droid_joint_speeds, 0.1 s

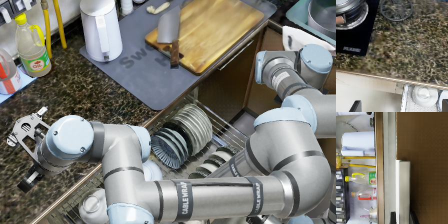R joints 35 -150 -92 -118 44 -90, 56 61 -67, 99 -16 0, 0 0 -100, 18. L joints -45 -52 -110 -85 70 41, 375 483 420, 49 1 -87, 1 -100 -1, 88. Camera -149 730 1337, 32 -49 -81, -83 -55 0

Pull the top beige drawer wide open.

[0.05, -0.03, 0.10, -0.06, 0.06, 0.00, 0.66, 0.00, 0.00, 0.00, 0.00, 0.00, 0.00, 0.00]
